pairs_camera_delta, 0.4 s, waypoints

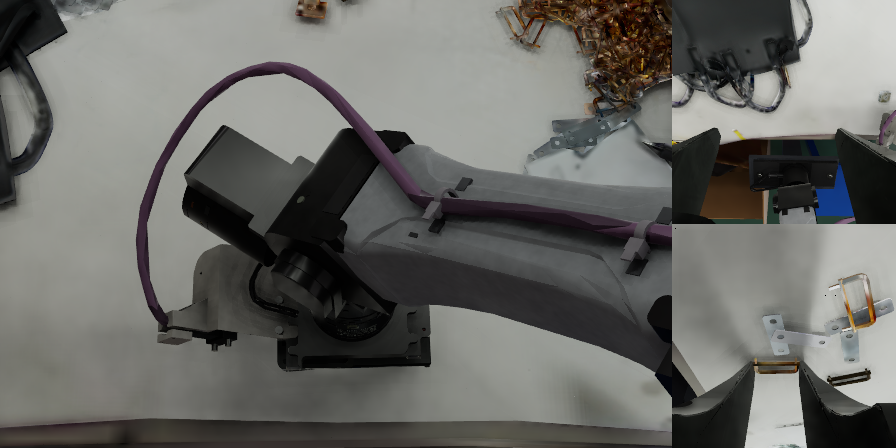R 48 78 706, 3 34 94, -2 -94 34, 33. L -300 -114 470, 2 -10 99, 100 -3 -2, 87. Camera 703, -2 -35 -94

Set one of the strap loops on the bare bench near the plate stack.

R: position x=-28 y=-48 z=-28 rotation rx=+0.8 ry=-6.4 rz=-12.1 grip=-33 | L: position x=+0 y=+0 z=+0 rotation rx=+0.1 ry=+0.0 rz=+0.1
